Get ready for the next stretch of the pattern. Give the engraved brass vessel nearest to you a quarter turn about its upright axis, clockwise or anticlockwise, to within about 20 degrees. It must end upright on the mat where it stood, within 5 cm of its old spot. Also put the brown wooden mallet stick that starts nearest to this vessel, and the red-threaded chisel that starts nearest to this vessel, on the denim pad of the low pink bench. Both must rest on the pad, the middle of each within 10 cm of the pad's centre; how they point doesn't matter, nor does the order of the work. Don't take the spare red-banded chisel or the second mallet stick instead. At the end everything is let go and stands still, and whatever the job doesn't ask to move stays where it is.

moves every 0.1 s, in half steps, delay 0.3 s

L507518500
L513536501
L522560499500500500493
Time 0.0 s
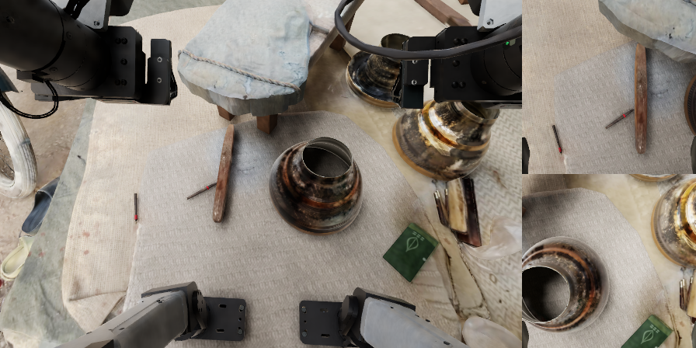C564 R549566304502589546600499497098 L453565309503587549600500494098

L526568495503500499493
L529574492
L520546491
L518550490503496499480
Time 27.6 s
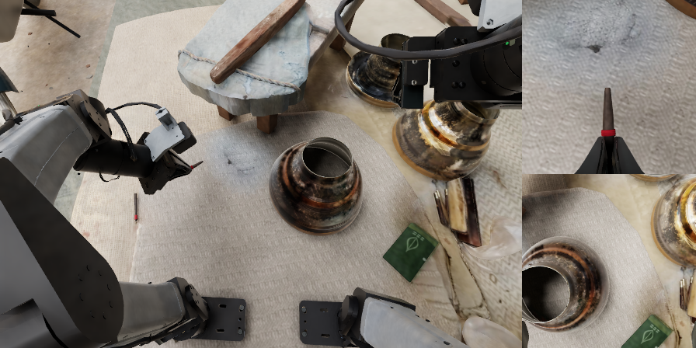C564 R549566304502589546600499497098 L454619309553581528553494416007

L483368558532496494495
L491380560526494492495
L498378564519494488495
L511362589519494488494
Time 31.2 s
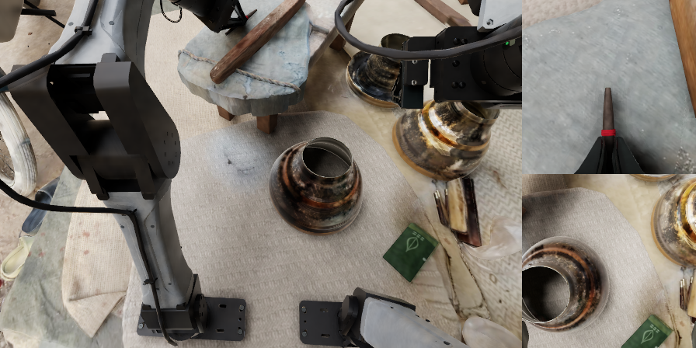C564 R549566304502589546600499497098 L484582370558569544561499421007

L502490504
L502492504
L502490504
L502492504
L502490504
L502492504
L502492504
R496508500497502498500 L502492504503500499522
R490516501493504496500 L502490504503500499522
R478538501482508491495 L502490504504500500516
R471556501475512487495 L502490504
R468574502468518483474 L503490502
R471582501465522481476 L503490502
R487558499473520483489 L503490502
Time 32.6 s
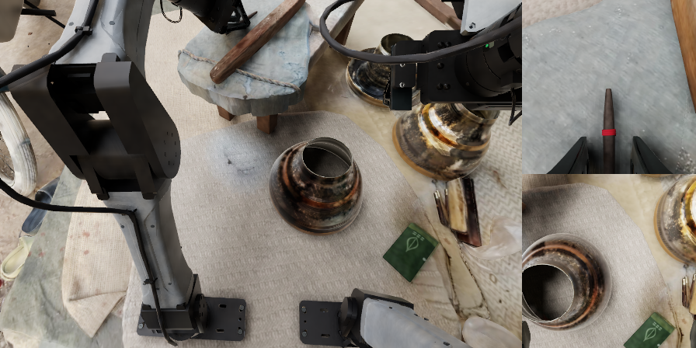C564 R545568304504590542600497497095 L484582370558569544561499421027

R485556498475520483477 L500472500506502501500
R476560497477520481477 L496456500509502501500
R479552496479516485489 L496454502510502499500
R483550497479516485492 L488430497513498501500
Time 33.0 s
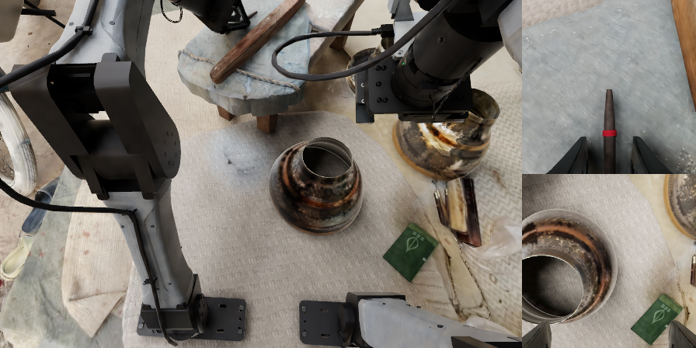C564 R539578305511596527599491493071 L484582371558569544561499421027

R482546496480516483492 L478410486511494502500
R479544496482514484500 L475404487515492502500
R485538498485512486500 L467414473514484504500
R493528496488510488500 L455434451504474505500
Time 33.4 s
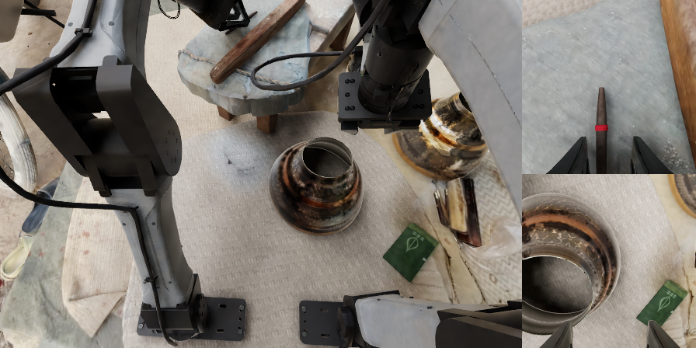C564 R535587305519597514598482488043 L484579368558570542561496421027

R494522494490508489500 L446426434503468507500
R496516495491504492500 L443406425510464506500
R500512496494502494500 L440408421510464506500
R502508497497500493500 L440424419507462507500
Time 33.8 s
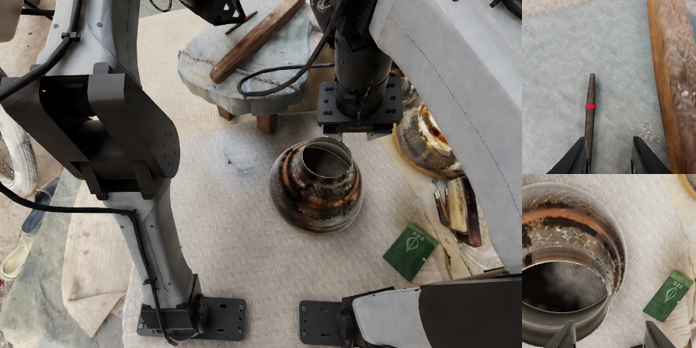C564 R531592306524597507596477484041 L482575363554573542566495425027

R502506497497500493500 L450442444507470504500
R501506494497500493500 L450452444506470506500
R501506494496498495500 L444456438503470507500
R501506494496498495500 L438452425503466507500
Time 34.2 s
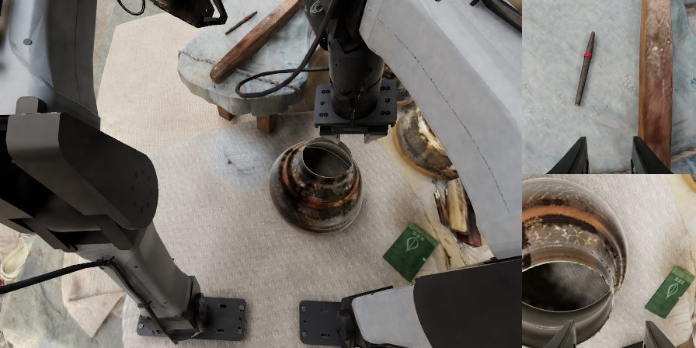C564 R531593306525597504595476483041 L475568351544576549577496437027

R501506494496498495500 L451448442507472507500
R503506495496498495500 L450452439507472507500
R501506494496498495500 L446464432503470507500
R501506494494498494500 L438472422499466506500
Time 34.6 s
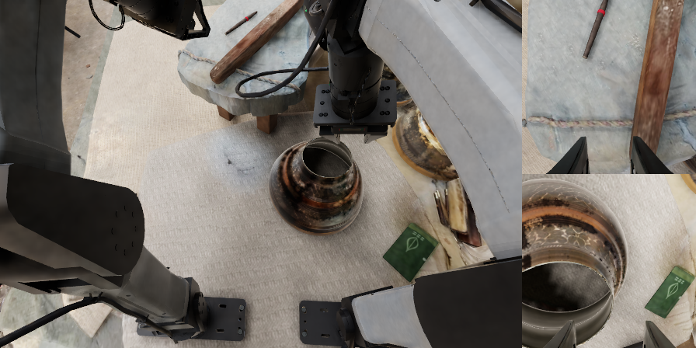C564 R531593306525597505595476482041 L469567342535579550585496448027

R501506494496498495500 L437470419500464507500
R502506497496498495500 L438472417500464507500
R502506497496498495500 L438476417499464509500
R503506495496498495500 L453474443503474507500
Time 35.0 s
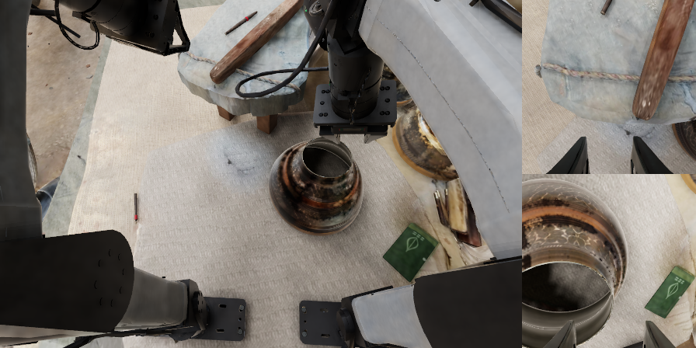C564 R531593306525597505595476482041 L462566332526582550592495460027

R502506497496498495500 L460476447505476508500
R501506494496498495500 L464480448503478507500
R503506495496498495500 L465480443503478507500
R503506495496498495500 L466474451505480508500
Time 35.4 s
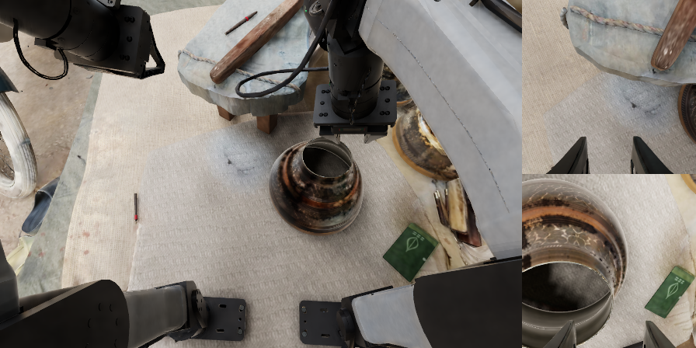C564 R531593306525597505595476482041 L455566322517585549596496473027

R501506494496498495500 L472474457505482508500
R501506494496498495500 L478476468506484506500
R503506495496498495500 L478478470506486506500
R501506494496498495500 L480476471506488506500
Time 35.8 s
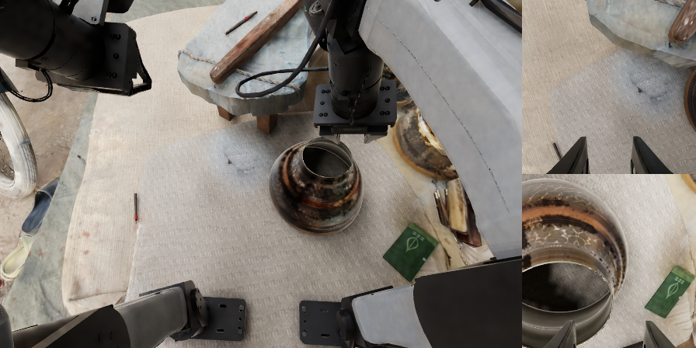C564 R531593306525597505595476482041 L450568314511587547598497483027

R501506494496498495500 L481476470506488506500
R501506494496498495500 L483474471509488505500
R501506494496498495500 L483474471509488505500
R503506495496498495500 L483474473509490505500
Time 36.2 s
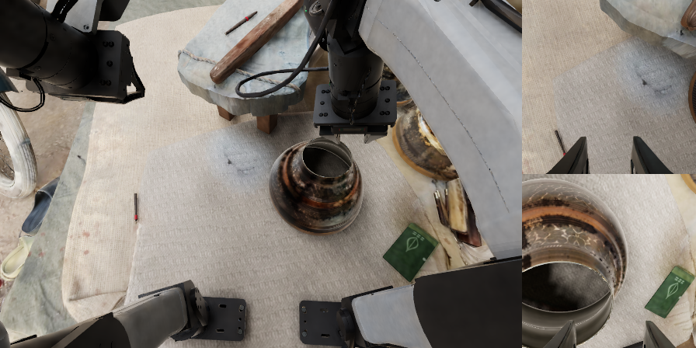C564 R531593306525597505595476482041 L449568311508589546599497488027

R502504497496498495500 L488474478509492505500
R501504498 L489476484509494505500
L492476486509494505500
L492476486509496505500
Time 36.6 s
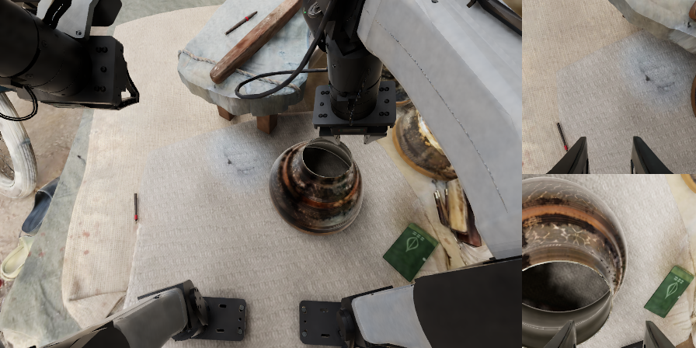C564 R531593305526596504595475482041 L447568309506589545600497491027

L492474486509496505500
L492474486509496505500
L491474488509496505500
L493474489510496506500
L493474489510496506500
L493474489510496504500
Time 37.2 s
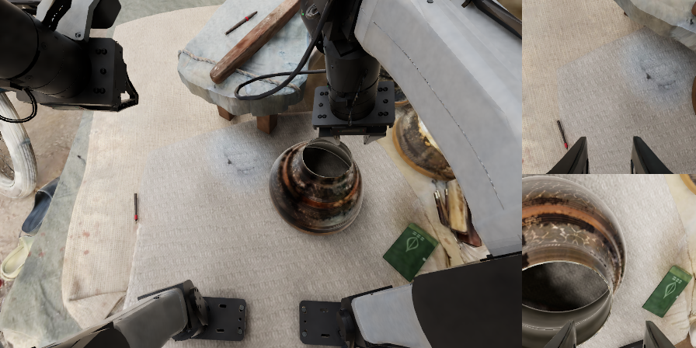C564 R531593305527596504595474483041 L447568309506589545600498492027

L493472489510496504500
L493472489511496505500
L492472490511496505500
R508504491498500499500 L492472490511496505500
R518508483496500500500 L492472490511496505500
R521526480 L492472490511496505500
R522534483499500502500 L494472491511496505500
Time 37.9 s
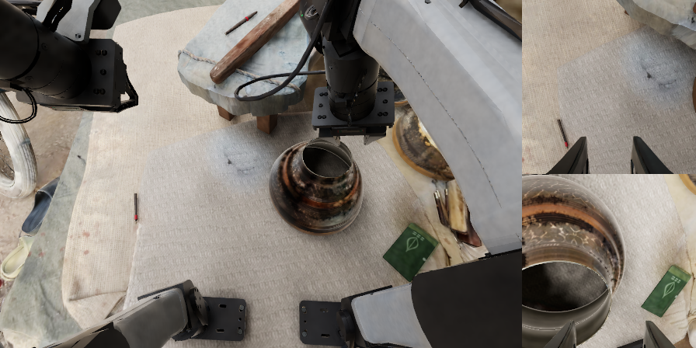C564 R531594305528596503595473484041 L447568308506589544600498492027

R519522488 L495474492510498504500
R512516496 L496480495507498504500
R508514502508500502500 L496486500505498503500
R508516502508500502500 L496486500
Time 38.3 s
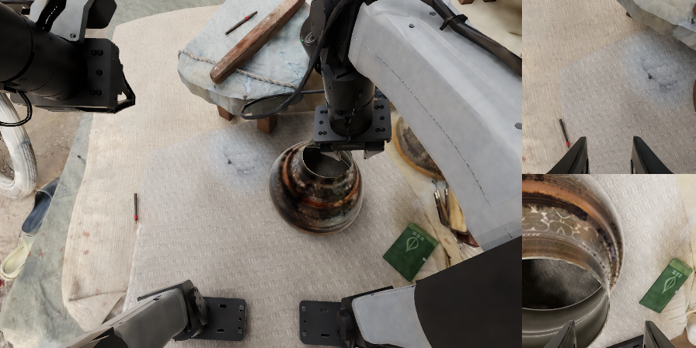C564 R533601301529596497595471485041 L447567307505589546600499493027

R508512502508500502500 L496486500
R508504502508500502500 L496486500
R508500502508500502500 L496486500
R507500504508500502500 L496486500
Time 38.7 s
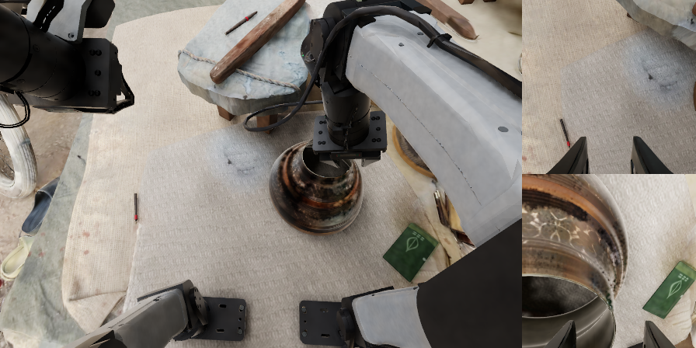C564 R533605301529596496595471486041 L447567307504588547600499493027

R507502504508500502500 L497486501
R507502504508500502500 L497486501
R507498504508500502500 L500488500
R507492504508500502460 L499490502
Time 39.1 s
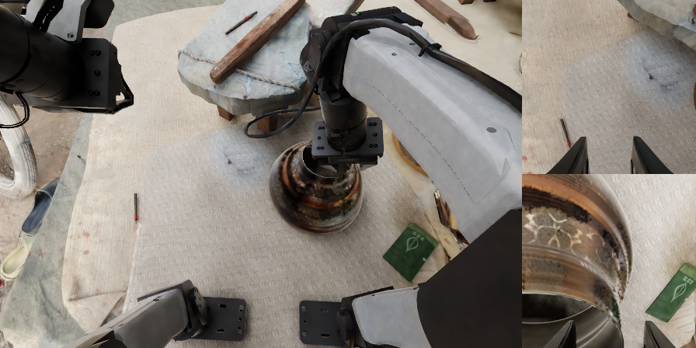C564 R533609301529596496594471486041 L446567307504588547600499493027

R506488506510500504460 L499492502
R506488506510500504484 L499492502
R501490503507500507494 L500492500
R501490503507502507494 L500492500
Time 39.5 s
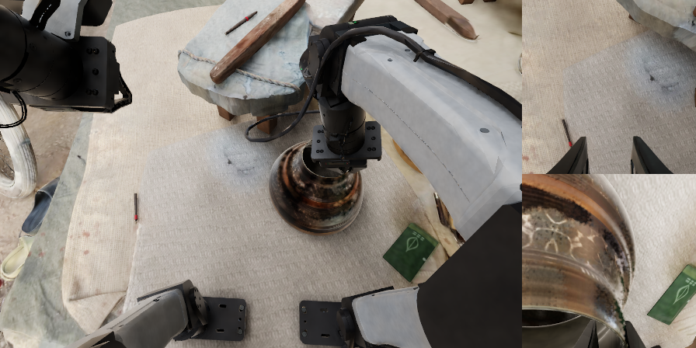C564 R534610301530595496594470486011 L446566307503588547600500493027

R499490502506500506494 L499492502
R499490502506500506494 L499492502
R500490504507500507494 L500492500
R501490503507500507494 L500494500
R499490502506500506494 L500494500
R499490502506500506494 L500494500
R500490504506500506494 L500494500
R500488504506500506494 L499494502
R500490504506500506494 L499494502
R500490504506500506494 L499496502
R500490504506500506494
R498490503506500506494
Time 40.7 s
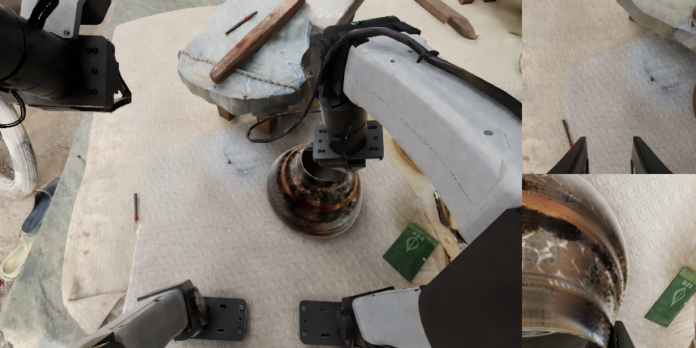C564 R534610301530595497594469486006 L446566307503588548600500493027

R500490504506500506494
R500490504506500506494
R498490503506500506494
R498490503506500506494
R498490503506500506494
R499490502506506506494
R498492499506512506494
R497494493505526503494
R494498487503540502494
R491498485503550502494
R488500485504556505494
R485498491505558503494
R482498491505560503494
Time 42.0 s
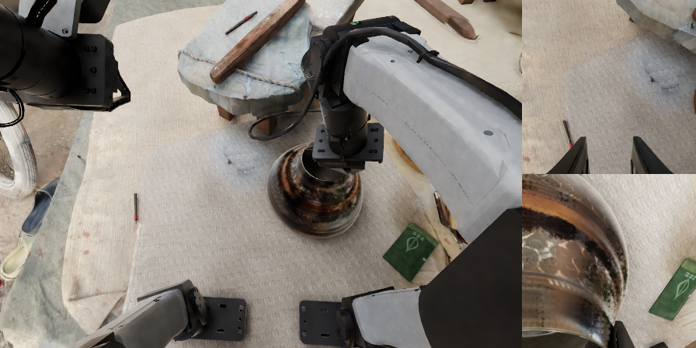C564 R534610299531595494592469476006 L446565307503587548600500494027

R479498496507562504494
R478498498507564504494
R474498500507564504494
R471498501509564505494
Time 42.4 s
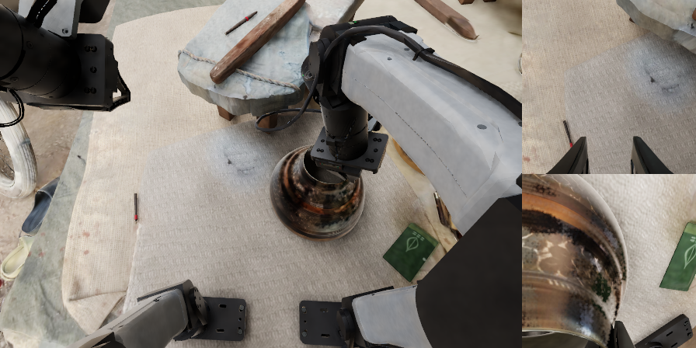C564 R534610295530594486583467455006 L446565307503587548600500494027

R470498503509564505494
R469498505509566505494
R465500507507566507494
R467498508509566505494
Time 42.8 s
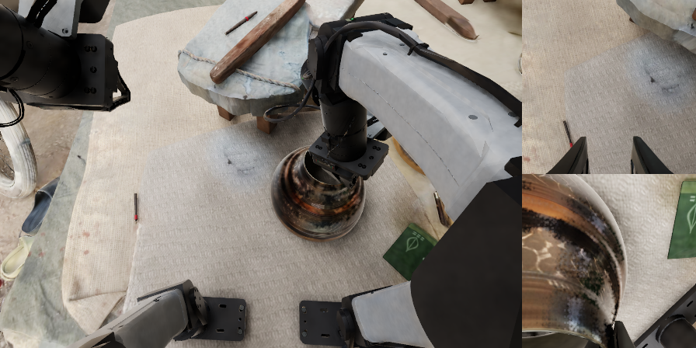C564 R533610292527594479568466435006 L446565307503587548600500494027

R466498510509566505494
R467498512508566502494
R466498514508566502494
R466498517508566502494
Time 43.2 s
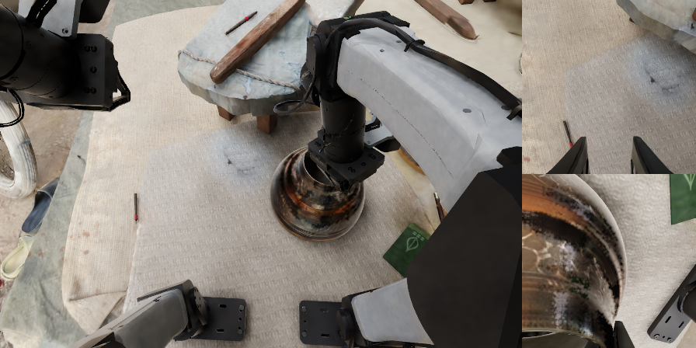C564 R530610290520594473548466419006 L446565307503587548600500494028

R468498518509566501494
R470498519507566500494
R476498520506550501494
R476498523507548500494
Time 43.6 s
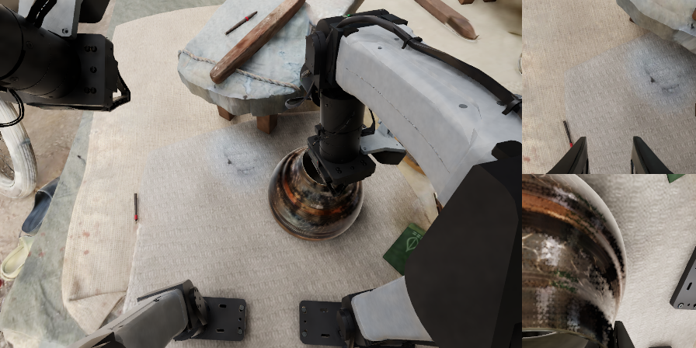C564 R526610289512594469524467409006 L446565307503587548600500494028

R478498524507550500494
R481498523507548500494
R484498526506542499494
R490498524506530499494
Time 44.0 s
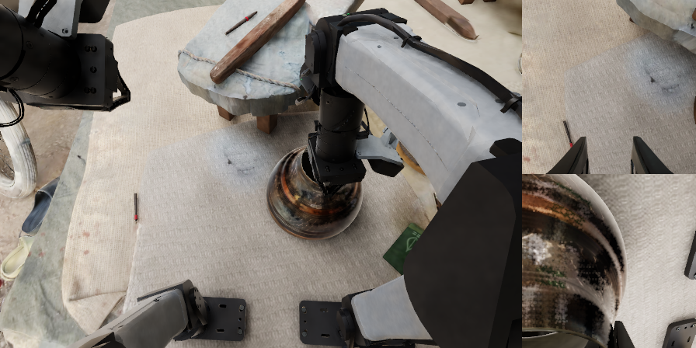C564 R523610288505594467506467406006 L446565307503587548600500494028

R497498524507520497494
R500498523507514497494
R503498523507512497494
R503498523507510497494
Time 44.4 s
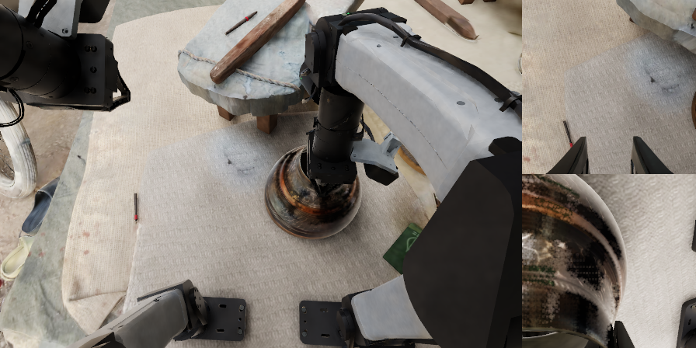C564 R520610289499594467489467406006 L446565307503587548600500494028

R504498524507510497494
R504498524507508497494
R504498524507508497494
R504498524507508497494
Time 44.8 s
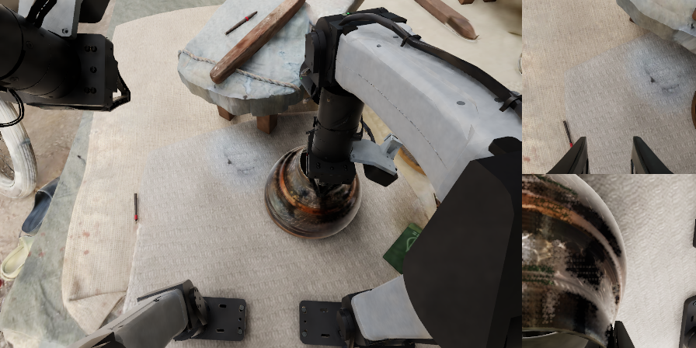C564 R520610289498594467487467406006 L446565307503587548600500494028

R504498524507508497494
R504498524507508497494
R504498524507508497494
R504498521507506497494
R504498517507504497494
R504498512
R505498510
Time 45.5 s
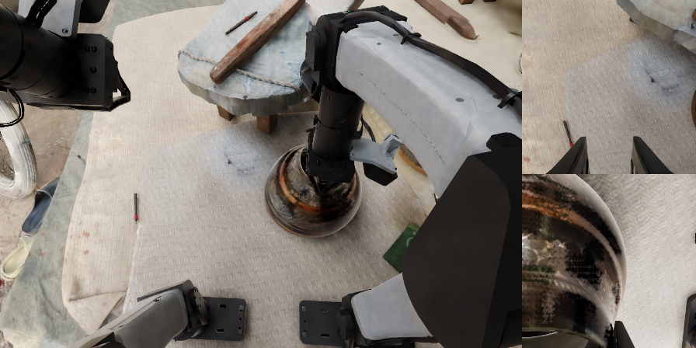C564 R520610290498594467485467407006 L446565307503587548600500494028

R505498510
R504498509
R504498509
R504498509
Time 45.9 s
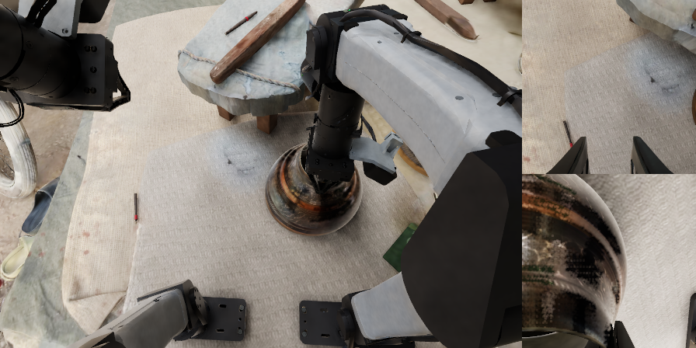C564 R520610290498595468483468407006 L446565307503587548600500494028

R504498509
R504498509
R504498509
R504498509
R505498508
R504498505
R503498502
R503498502
R503498502
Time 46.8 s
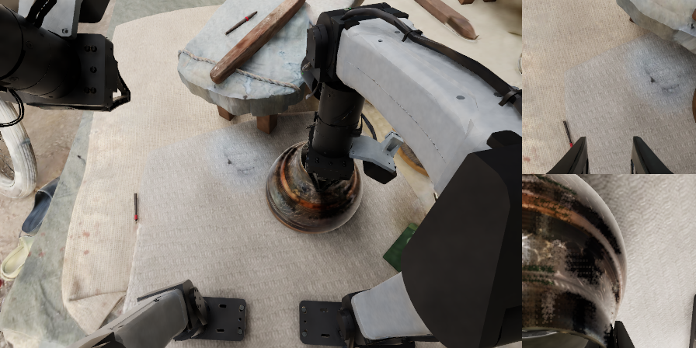C564 R520610291498595469483469407006 L446565307503587548600500494028

R503498502
R503498502
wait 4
R501500498498498499532
R501500498498498499532
R498500492494500501521
R493504484492500505500
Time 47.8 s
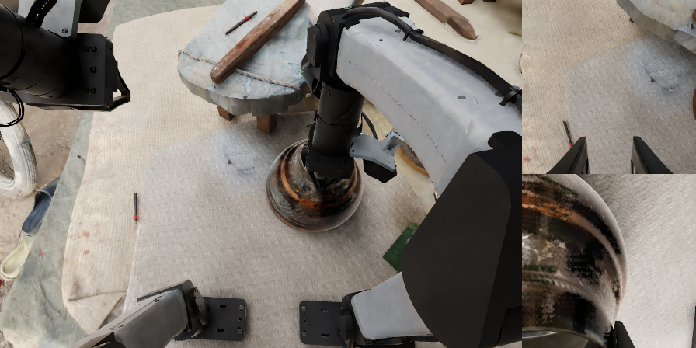C564 R520610292499596471483471406011 L446565307503587548600500494028

R490504482491500506500
R490504482491500506500
R488486488495500509500
R486468496499500509500
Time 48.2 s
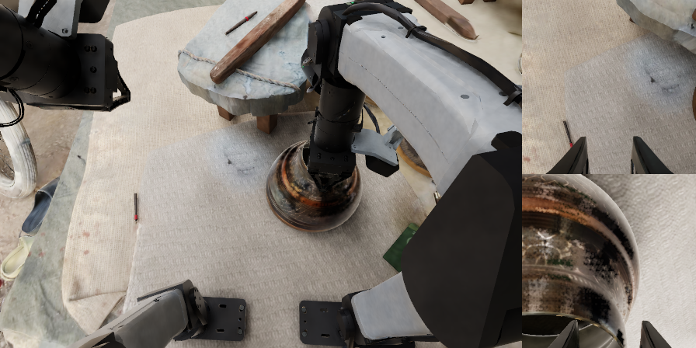C564 R521610294502597474483475405037 L446565307503587548600500494028

R487442499512500512500
R486426496524500515500
R511428490534500514500
R533434488538502511500
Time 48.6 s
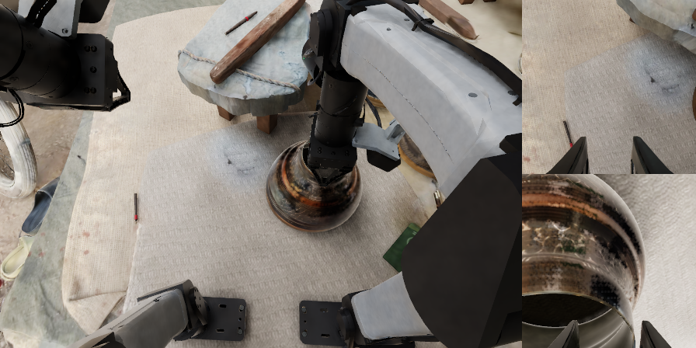C564 R521607297501598478483479404037 L446565307503587548600500494028

R557460488531502507500
R566486484520498505500
R557508479507494504500
R546518474487490502500
